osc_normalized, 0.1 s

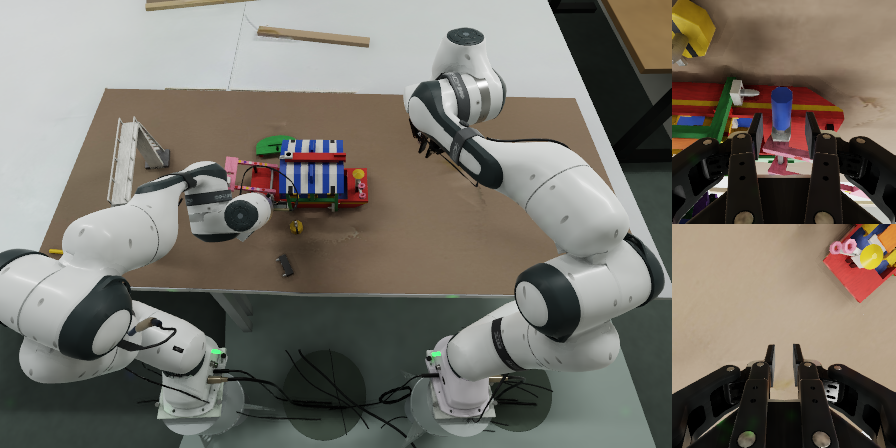R 467 -254 279, 0 0 -100, 71 71 0, 20. L 413 182 76, 55 -2 -83, -3 100 -4, 39. Camera -189 -7 1126, 46 -1 -89, 0 -100 2

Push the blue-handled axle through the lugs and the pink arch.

[0.000, 0.000, 0.000, 0.000, 0.000, 0.000, 0.56, 0.000, 0.000, 0.000, 0.000, 0.000, 0.000, 0.11]
